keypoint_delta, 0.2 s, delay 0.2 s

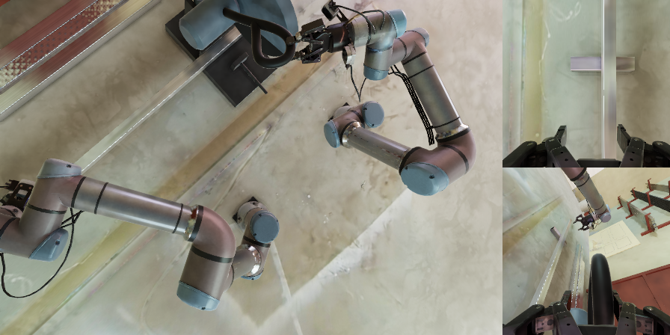R 303 783 343, -94 29 -21, -35 -86 36, 58. L -410 989 -129, 0 100 0, -69 0 73, 71. Camera 1287, 23 97 0, 97 -23 0

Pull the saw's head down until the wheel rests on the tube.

R522543477490488510502490497 L500500500497500504503499497
